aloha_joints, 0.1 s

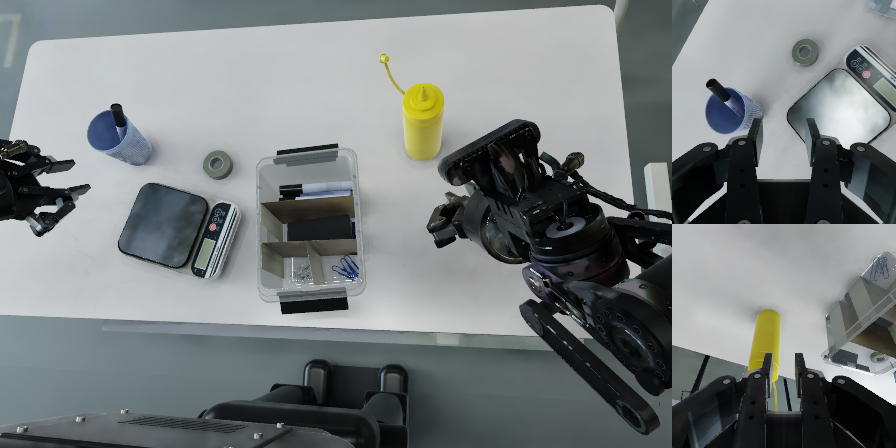R joints 123 -52 -62 117 -61 6 -10, 355 -240 243, 45 24 -86, -51 86 -2, 23. L joints -103 72 38 -109 113 -23 -12, 375 310 237, 47 -22 -86, -78 -55 -29, 38. Camera 161 -193 851, 24 17 -95, 7 -98 -16
[-1.795, 1.263, 0.662, -1.896, 1.973, -0.395, -0.204, 0.44, 2.153, -0.900, -1.087, 2.040, -1.066, 0.111, -0.171, 0.26]

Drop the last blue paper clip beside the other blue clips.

[-1.795, 1.263, 0.662, -1.896, 1.973, -0.395, -0.204, 0.44, 2.159, -0.910, -1.091, 2.031, -1.073, 0.116, -0.159, 0.27]
